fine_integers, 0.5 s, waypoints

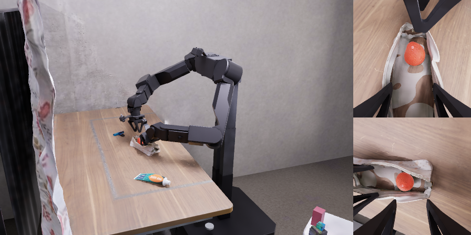R 567 -39 91, -4 18 -98, 34 -92 -19, 45. L 540 52 48, 20 -66 -72, -93 -35 6, 60. Base. Camera 951 1652 799, -33 -88 -34, -94 35 0
56703,-3947,9100,-29060,-5199,72,4477,53966,5163,4801,21084,-14210,7972,5984,0,0,0

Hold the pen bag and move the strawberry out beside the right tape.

57017,-2435,5907,-29060,-5199,72,4880,53970,5134,4777,21013,-14247,8049,6077,0,0,4
